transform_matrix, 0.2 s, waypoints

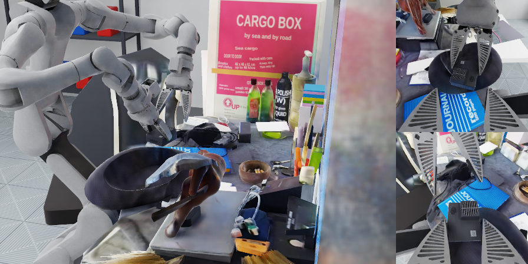R 422 -85 164, 15 58 -80, 94 -32 -6, 77. L 438 5 196, -3 -62 -78, -100 3 2, 102. Camera 976 -1603 836, -24 89 -38, 97 26 0
right matrix: 0.291 0.945 0.151 0.422 0.745 -0.322 0.584 -0.085 0.601 -0.058 -0.797 0.164; gripper: 0.077
left matrix: -0.012 -0.999 -0.030 0.438 -0.784 0.028 -0.621 0.005 0.621 0.016 -0.784 0.196; gripper: 0.102

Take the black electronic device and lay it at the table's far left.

right matrix: 0.204 0.971 0.128 0.430 0.760 -0.239 0.604 -0.073 0.617 -0.026 -0.787 0.176; gripper: 0.066
left matrix: -0.001 -1.000 -0.026 0.437 -0.781 0.017 -0.624 0.001 0.624 0.020 -0.781 0.189
